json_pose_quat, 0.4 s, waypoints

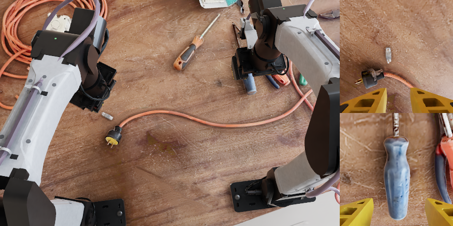R 297 -226 55, -2 0 -100, 2 -100 0, 51. L 264 147 119, -1 1 -100, 82 -57 -1, 22. Camera 47 15 814, 22 -3 -97, -13 -99 0
{"right": {"position": [0.297, -0.226, 0.055], "rotation": [0.001, -1.000, -0.010, 0.009], "gripper": 0.051}, "left": {"position": [0.264, 0.147, 0.119], "rotation": [0.006, -0.886, -0.464, 0.004], "gripper": 0.022}}

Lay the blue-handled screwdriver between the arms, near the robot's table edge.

{"right": {"position": [0.293, -0.225, 0.016], "rotation": [0.002, -1.000, -0.010, 0.007], "gripper": 0.050}, "left": {"rotation": [0.006, -0.886, -0.463, 0.005], "gripper": 0.023}}
